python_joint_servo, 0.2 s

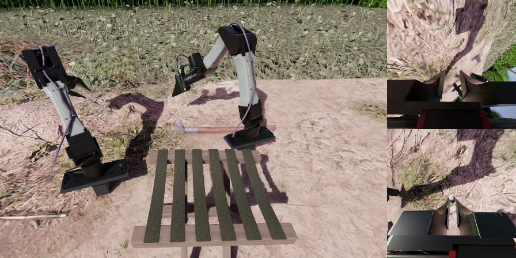R joints 15 112 62 10 -43 -7, 409 -86 145, 36 81 -47, 77 -54 -34, 15. L joints 18 140 129 -64 35 -27, 503 360 179, 37 -48 -79, 52 -60 61, 40. Camera -545 139 623, 76 -27 -59, -33 -94 0
right.servo_j([0.256, 1.953, 1.076, 0.176, -0.757, -0.126])
right.gripper.move(0.015)
left.servo_j([0.316, 2.443, 2.244, -1.125, 0.609, -0.464])
left.gripper.move(0.040)

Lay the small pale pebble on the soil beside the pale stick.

right.servo_j([0.342, 1.921, 1.004, 0.616, -0.716, 0.277])
right.gripper.move(0.000)
left.servo_j([0.261, 2.374, 2.081, -1.011, 0.825, -0.695])
